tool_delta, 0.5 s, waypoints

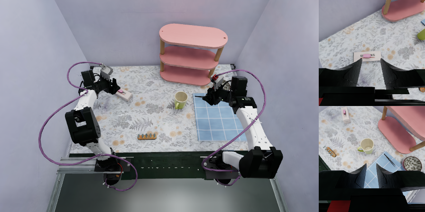R 245 728 495, -63 49 61, 70 2 71, 31. L -290 794 629, 52 46 72, 82 -3 -57, 61. Camera 949, -1 86 51, 100 1 0

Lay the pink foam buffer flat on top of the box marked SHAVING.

R500500500500500500499 L506507488500501501501
